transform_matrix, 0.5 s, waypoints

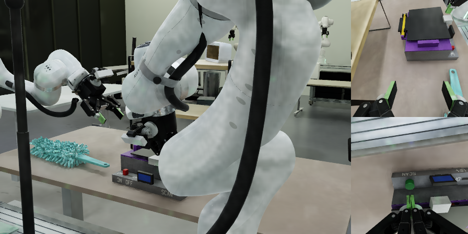R 247 -143 93, 25 -2 -97, 8 100 0, 0. L 415 179 148, -5 -78 -62, -100 7 0, 86. Camera -639 -652 458, 85 47 -22, 49 -87 0
right matrix: -0.965 0.076 0.251 0.247 0.073 0.997 -0.020 -0.143 -0.252 -0.001 -0.968 0.093; gripper: 0.000
left matrix: -0.037 -0.998 -0.054 0.415 -0.616 0.065 -0.785 0.179 0.786 0.004 -0.618 0.148; gripper: 0.086

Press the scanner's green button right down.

right matrix: -0.963 0.078 0.258 0.250 0.075 0.997 -0.020 -0.145 -0.258 0.000 -0.966 0.090
left matrix: -0.037 -0.998 -0.054 0.415 -0.615 0.065 -0.786 0.179 0.788 0.005 -0.616 0.148
